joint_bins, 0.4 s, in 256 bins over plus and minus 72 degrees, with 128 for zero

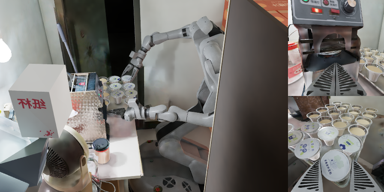R joints -111 -63 29 -92 35 -18 47, 436 -464 84, 57 39 -72, 57 -82 0, 93. L joints 88 25 18 -115 -17 9 6, 580 86 167, 93 -33 -18, -33 -94 -1, 0. Camera 521 1568 1298, -9 -82 -56, -99 11 0

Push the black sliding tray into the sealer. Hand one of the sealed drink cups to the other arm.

128 128 128 128 128 128 128 190 128 128 128 128 128 128 128 0
